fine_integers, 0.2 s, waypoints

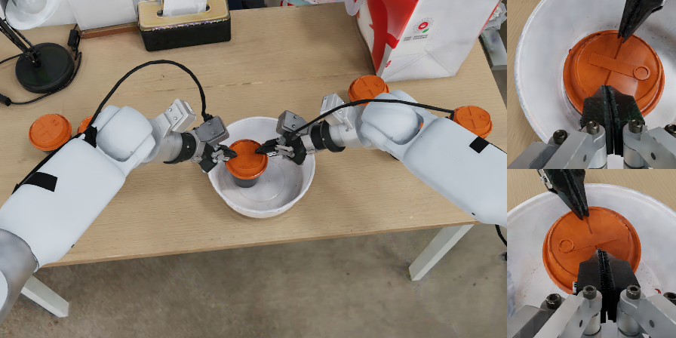R 654 -22 123, 26 72 -64, 94 -34 0, 0. L 655 32 117, 23 -60 -76, -94 -35 0, 0. Camera 175 54 1004, 44 -6 -89, -13 -99 0
65412,-2240,12256,-20225,-14223,-9554,0,65461,3160,11699,21626,-14963,7890,0

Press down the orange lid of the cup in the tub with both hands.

65324,-2337,11039,-20258,-14257,-9493,15,65257,3151,10773,21611,-15007,7866,0
